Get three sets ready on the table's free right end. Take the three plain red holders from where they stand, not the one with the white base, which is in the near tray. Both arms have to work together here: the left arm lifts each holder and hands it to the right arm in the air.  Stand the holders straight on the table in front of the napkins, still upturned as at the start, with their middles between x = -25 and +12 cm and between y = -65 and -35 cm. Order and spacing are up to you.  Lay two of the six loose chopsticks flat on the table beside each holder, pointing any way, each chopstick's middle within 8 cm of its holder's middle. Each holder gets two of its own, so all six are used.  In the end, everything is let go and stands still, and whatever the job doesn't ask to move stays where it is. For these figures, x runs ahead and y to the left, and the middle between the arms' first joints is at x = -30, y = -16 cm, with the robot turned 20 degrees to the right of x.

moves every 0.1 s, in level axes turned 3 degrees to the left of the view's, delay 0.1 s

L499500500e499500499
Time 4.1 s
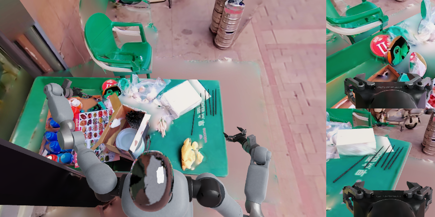C563 R627649322475560576595500532102e614613181 L377648406534582545581499441102e393585291

L496502499501499500500e497502497
L490503497501498500500e494504493
L484505493502497499500e491505489
L481506493503496499500e488506485
L475508490503495500500e486507482
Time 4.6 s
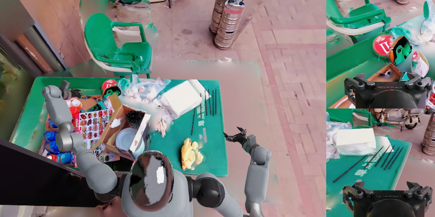C563 R627649322475560576595500532102e614613181 L372649404533580550583499445102e389586287

L474506489503495500500e485506480
L471506486503494500500e483505477
L468505484504494500500e481504473
L467504482504494500500e481502471
L466502480504493501500e480499469
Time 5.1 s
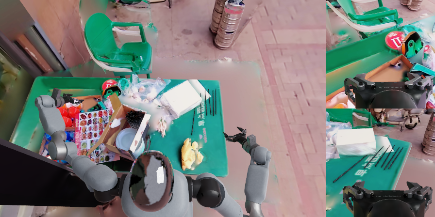C563 R627649322475560576595500532102e614613181 L356651398528575559589502455102e381588275

L466499479504493501500e480496467
L468497477503493501500e481492468
L469495477503493500500e481488468
L471494477502493500500e482484469
L472493477502493501500e483480470
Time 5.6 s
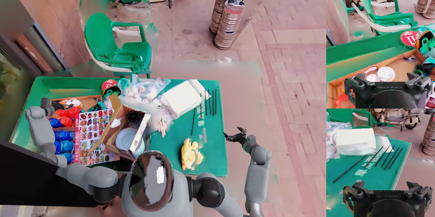C563 R627649322475560576595500532102e614613181 L339648387519570568595504469102e371583258

L477491477501493500500e485477470
L480492477500493500500e487474473
L484492479499493500500e489470476
L488494479498493500500e491467480
L491495480498493499500e493465484
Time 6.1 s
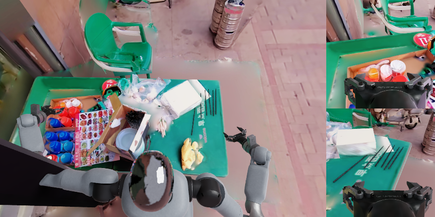C563 R627649322475560576595500532102e614613181 L327642377509569572599503484102e365569246

L494498481497493499500e495465489
L496501481495493499500e498464493
L500503482495493498500e500466497
L502505483494493498500e502464501
L503508483493493499500e504466505
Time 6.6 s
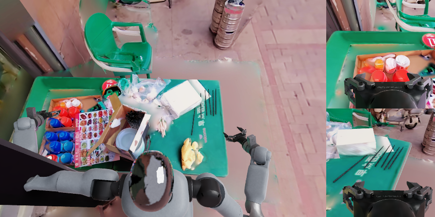C563 R627649322475560576595500532102e614613181 L324641368501573568600499499102e363551242

L504510483493493499500e505468507
L505514481493493499500e506471509
L505515481493493499500e507473511
L505516480492493499500e508476513
L505516481492493499500e508479513
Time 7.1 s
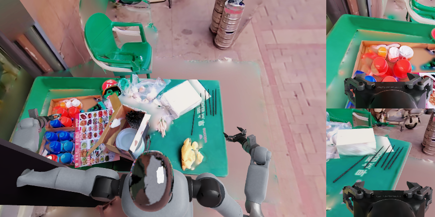C563 R627649322475560576595500532102e614613181 L325645360494580560599497514102e366536247

L505515482493494499500e508483513
L505514483493495500500e508485512
L504513485494495500500e507488511
L504511487496496500500e506491509
L503508490497498500500e504494506
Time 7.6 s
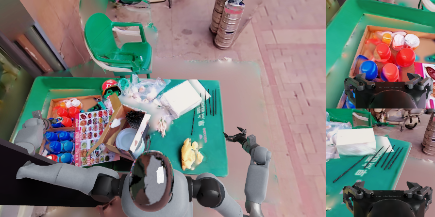C563 R627649322475560576595500532102e614613181 L326651353489585551597498525102e370529252

L502505493e502497504
L501503497e501499502
L501502498
hold
hold
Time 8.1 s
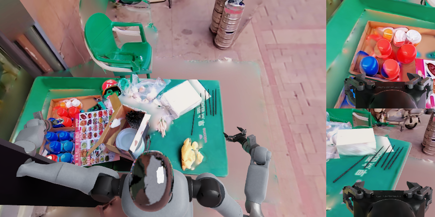C563 R627649322475560576595500532102e616613183 L327652351488586549597499525102e371528253

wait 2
R497505511498504500491 L502503502499495500500
R494509522496508500491 L505506503499491500500
R485512536495511500477 L511510505500487499489
R483515545494514500482e545466528 L513514504500484499489
R479521547492514499470 L516516506499482499484
R482526548489516498479e551457564 L516516508500481499490
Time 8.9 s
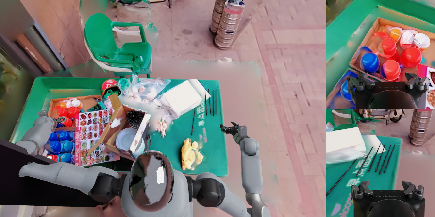C563 R622655340491566574600503508073e624609195 L329657353475587543586500551089e370532254

R483525546489515498473e534475572 L515513508500483499488
R487521544491514497483e516493571 L513512506500485499493e500514511
R489512534495510498483 L509508506500489500493
R491507526497507500491 L506507503500493500500
R495504514498503500495e499501520 L503503503500496500500e499507501
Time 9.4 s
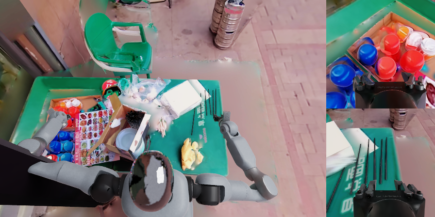C563 R616665358509576565599502485041e635602220 L335662356466587536571499570076e369538258

R499500505 Le498506498
hold
L498500499
L498500499
hold
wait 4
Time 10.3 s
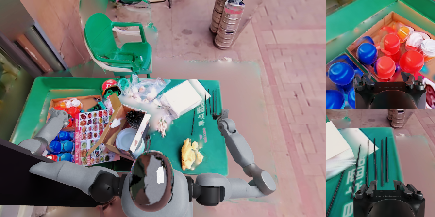C563 R616665359509576564599501485040e634603227 L335662356465587535570499571075e369540258

hold
R502505512 L498502502
R504509524 L496504504
R505513536 L494505505
R508515542 L492505507e500509504
R509516545 L492507507e499510504
R509517545 L491508506
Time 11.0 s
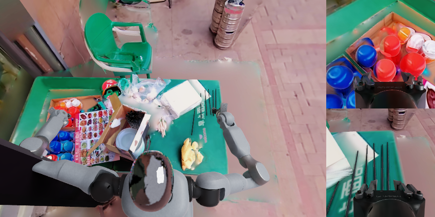C563 R618671377509576565599501485040e630605240 L332665359466587536570499571075e369542261

R508518543 L493508505
R509519541e487494541 L495508505501501500500
R507521530e491491532 L497509504
R507523519 L496508502
R503521507 L498507504e500509503
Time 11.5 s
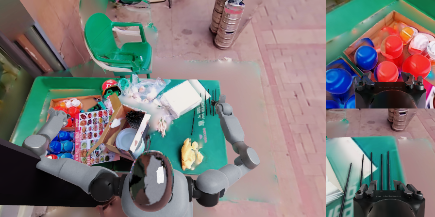C563 R621680395509576565599501485040e624605257 L329670360466587536571498571075e370545265

R501517501 L498508504e499511502
R500511500e502494504 L498509502
R499510499e504492504 L498508502
R502505499 L499506503
R502502499 L499505503
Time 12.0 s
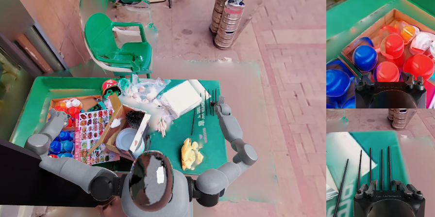C563 R621685395509576564599501485040e623604260 L328673361466587536571498571075e371547267

R500502499500500500460 L499502502500500500460e499506499
R500502499500500500460 L500500501500500500460e498505497
R500502499500500500472e502496500 L500501500500500500460
R500502498500500500490e502496501 L502500499500500500460
R500502498500500500490 L502499500500500500460
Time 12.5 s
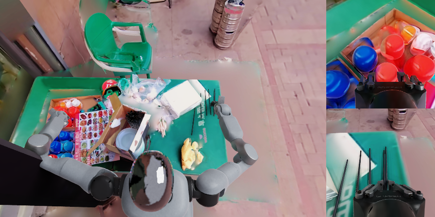C563 R621685396509576565599501485011e623603260 L328673362466587536571499571052e371549267

R500502498499500500490 L502499500500500500460
R500503499
R500502499
R499502499
R499502498
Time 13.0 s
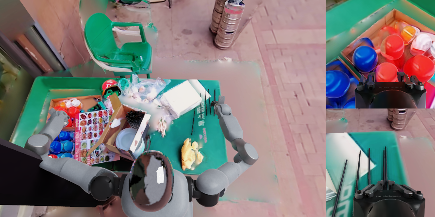C563 R622685396509576565599501484011e625602259 L328673362466587536571499571052e370548264

R499502498
R499502499
R499502499
R499502499
R499502499
R499502499
R499502498
R499502498
R499502499
R499487499 L500486500
R499471499 L500473500
R499457485 L501458502
R498452470502499500490 L503449501
R496473448501497500490e534472452 L508443503501502499490
R493490437501496500490e532469447 L514442503501505499490
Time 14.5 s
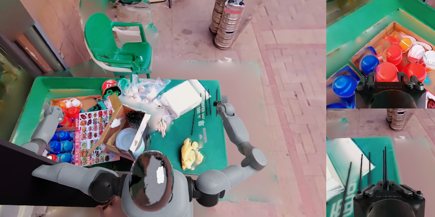C563 R622669384508576565599502485011e633595248 L328651361465587535571500570052e366549253

R493501429499496499490 L526445503501511498490
R491501430499497500490 L537449506501512500490
R493499459 L526470505502509498490
R494499458500498500490 L532473504502516498490
R494498445501498500490 L541470497500523498490e511410490
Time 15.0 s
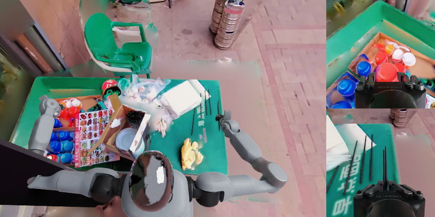C563 R620669356506576565599502489011e643579226 L339632363469586541580500560052e363558240

R495502429499497500490 L556457495499531498490e519379490
R492502428499496500490 L566441494498539499490e530349495
R493502430499497500490 L575427494496545500490e542324502
R493504430499497500490 L582419494493549501490e553305514
R494517444 L585423494487550502490e563295532
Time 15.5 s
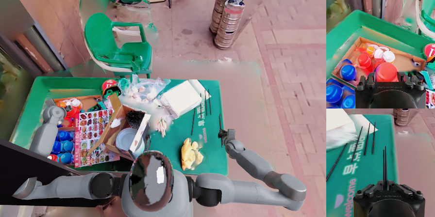C563 R618669322503575566600501493011e646559211 L361619362485575564595494529052e362558227

R495531457 L577444492477543502490e569296557
R496532478 L561465491469533502490e574299578
R499528491 L553467492465527505490e580294590
R501519500 L553469492464523509490e587287596
R501516500 L563469491463523511490e595278600
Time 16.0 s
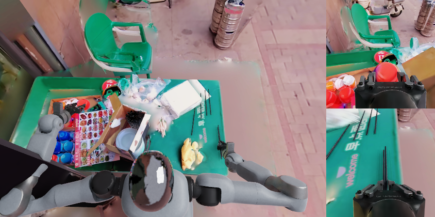C563 R617683311503576565600501494011e646557211 L395601358525565572594501466052e364552215

R501508500500500500514 L561473492463516513490e604270600
R500503500500500500513 L573474488464519515490e613262601
R500500500500500500510 L571477490466513516490e623253596
L574482485467513519490e634244592
R499485500 L588483482468515520490e643238592
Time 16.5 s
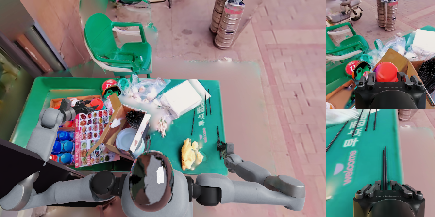C563 R617685311503576565600501494022e646557211 L419596354547566558575504434052e363554222

R499470501 L588486480470514522490e651231586
R488451506503493501505 L588488479471513523490e659225581
R476442507504488502505 L589489478473513524490e665220575
R463445508506481503512e493457495 L595490476474514525490e672216573
R450450511507475505510e493466499 L599490474476515526490e678211568
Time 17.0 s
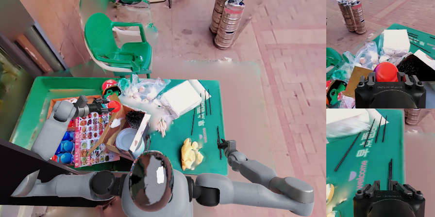C563 R608663313489573567599505511029e644544207 L449595347563567538549503413052e364552240

R448457508506474505515 L594490474480514530490e684203559
R449457509507474504510 L583490470485516535490e689200545
R448456510508473504515 L554493474492514538490e691212519
R448455512508474505510 L531496485499511535490e688242495
R450455513508474505515 L517500499504508530490e677291481
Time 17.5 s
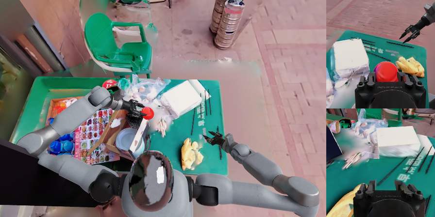C563 R580642315450563559581510558051e643540207 L499595329566575498509489401052e384525268

R449455513508474505511 L514500513509507522490e653357478
R449454513509474505515 L526503515510511513490e614426493
R448454513509474505510 L543511502506516506490e565484519
R453456513508476505513 L548520491500516501490
R456457514508478506509 L547520490499516499490
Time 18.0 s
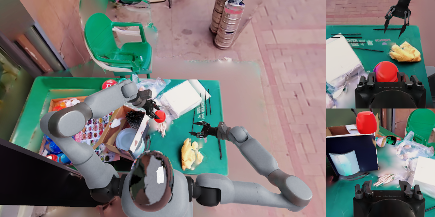C563 R553622318422552534543507590070e645560213 L516600328549587492487499401052e428486274

R466466512507483505510 L534516494500512499490
R473473510506488504506e491548530 L525511496500508500490e507515522
R486485506503494502500e494527517 L513504500500504500490e498511513
R495492504 L506499500
R501498502 L501498502
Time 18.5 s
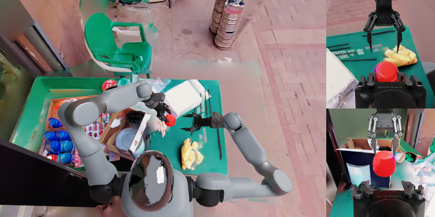C563 R542612322414546522526502597080e643582224 L527605326548587485474498404052e435491284

hold
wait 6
R490501502
R480503505
R472504505
R470504505
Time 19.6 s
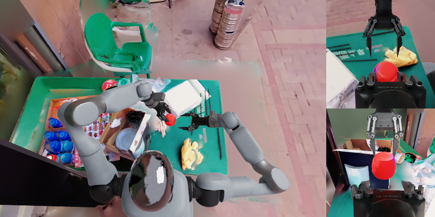C563 R536613324414546522526502597080e641586228 L527605326548587485474498404052e435491284

R473502505
R476501504
R480500504
R482500503
R490500502500500500460e499499507
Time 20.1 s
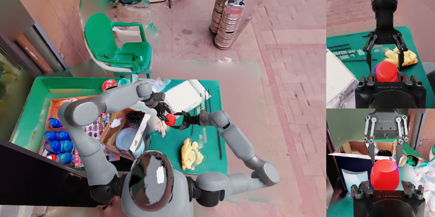C563 R525613327414546522526502597080e638593235 L527605326548587485474498404052e435491284

R496500500500500500460e502495502
R500501499500500500460
R500501499500500500460
R500501499500500500460
R500501499500500500460
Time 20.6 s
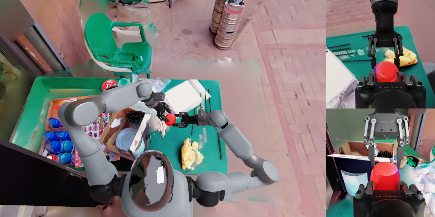C563 R524613327414546522526502597052e638593236 L527605326548587485473498404052e435491284

hold
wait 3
L500500500500500500523
R500500500 L500499500500500500523
R502508499 L494486501500500500520
R505516499 L488473503500500500506e480498491
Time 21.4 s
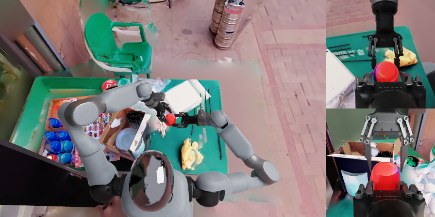C563 R524614326414546522525501597052e638592235 L526603325548586484473497404073e431490282

R510527498 L470470512501491500500e464496480
R514533498499502500490e505494486 L455474514501482500500
R525534496499505500490e509486476 L442488512500477500500
R534532494499508500490 L437499511500476500500
R540528493499510499490 L434506511499477501500
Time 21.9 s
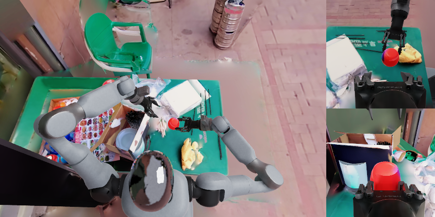C563 R534628325415545527531501595052e641587227 L502593334550586501504499400074e414489269

R541525492499511499490 L436505512499479501500
R541523492499511499490 L436505513500479500500
R541524491499511499490 L436505514500479500500e481500468
R541524491499511500490 L437506513499480500500e490497471
R541526490498510500490 L435505516500480501500
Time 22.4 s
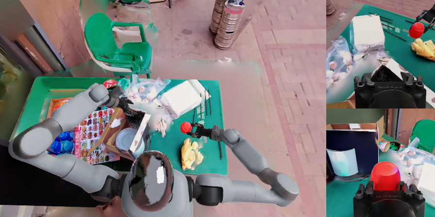C563 R554639321422544544549501587052e645570214 L469595342546587519541498409074e399490254

R543527491498511499490 L435505516500480500500
R543526492499511499490 L435504516500480500500
R542526490499511499490 L434504517500479500500e504493486
R543526491499511499490 L435503518501479500500e510489490
R542526490498511499490 L432505518501479502500
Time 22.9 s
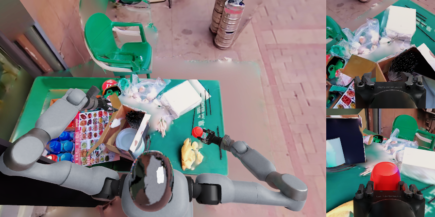C563 R574651317431545557565501576052e646557211 L436598350536586535571498430074e396491245

R543526491498511499490 L433507517500479501500
R542525491499510499490 L435512517500480500500
R542525492499511499490 L435516517500480500500e503500512
R538527493499510500490 L437523515500479500500e505501518
R533528493499508500490 L436527515500480502500
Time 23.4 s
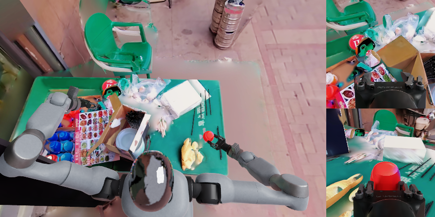C563 R594663313443546569578502563052e646555211 L403605359521586546592498461074e394493248

R524531495500506499490 L442534513499481501500
R517532497500505499490 L444537514500481500500
R509527499 L448542513500482500500
R505522500 L450546511500483501500e489525528
R502516501 L455547511500484501500e489527529
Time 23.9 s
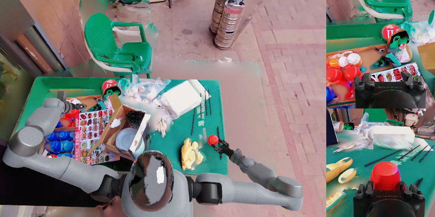C563 R601676311448546572582502558052e646564211 L376626366505587550600498494074e388503259

R501512501 L455548512500484501500
R501510501 L456549512500484500500
R501510502e497515494 L455548512500484500500
R501505502500500500529e498511494 L457544512500485501500
R502502501500500500529 L459540512500486501500
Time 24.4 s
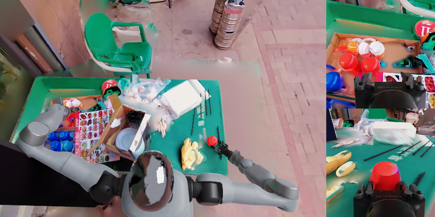C563 R601681312448546572582502558054e645570210 L354652371490587548597498523074e382520271

R502501501500500500525 L469530510501489501500
R501501501500500500508 L475521507501492501500
L488509505500497500500
L495501502
L500498502
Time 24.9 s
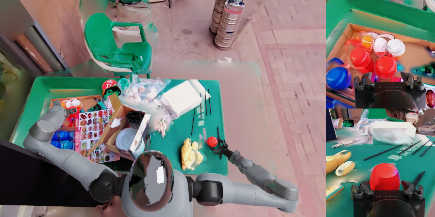C563 R601681311448546572582502558079e645570209 L344661373485587547594498534074e381531278

hold
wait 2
R503487495
R506474491
R508459491498501499500
R508451493497503499500
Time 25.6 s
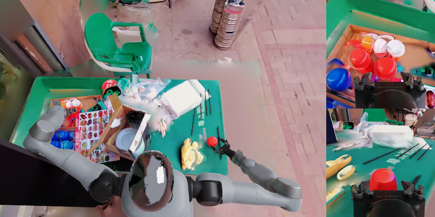C563 R604672310449547572583502556079e646563211 L344661374485587547594498534074e381531278

R498468521493510498486
R488493546488515497486
R478498562490516499479
R479499566491517499486
R479501566491517499480
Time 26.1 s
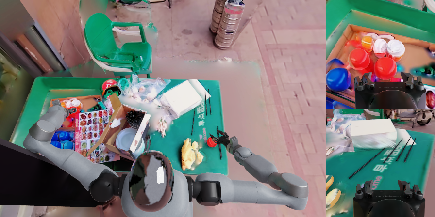C563 R602669330473565571595506532057e644564214 L344661374485587547594498534074e381531278

R479498568492517498486
R481499570493517498480
R480499570492517499486e461587558
R482502564492516499482
R483502560492514499489
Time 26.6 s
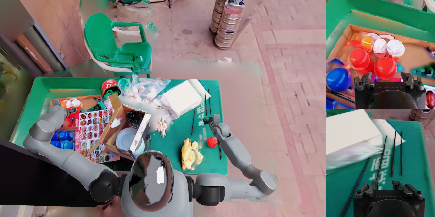C563 R594672361497578563600505499030e633603229 L344661374485587547594498534074e381531278

R491503544493510497489e487493566
R496500534496507497494
R499501516498504498500
R499501505e499497508
Re503495502
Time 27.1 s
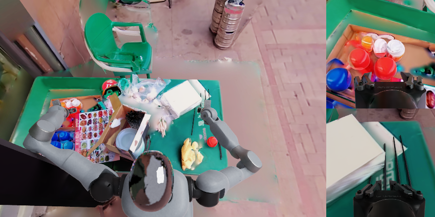C563 R590673375506583556599501488019e626605251 L344661374485587547594498534074e381531278

R502500500
R502499500
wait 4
R502507511
R503515521
R503523523
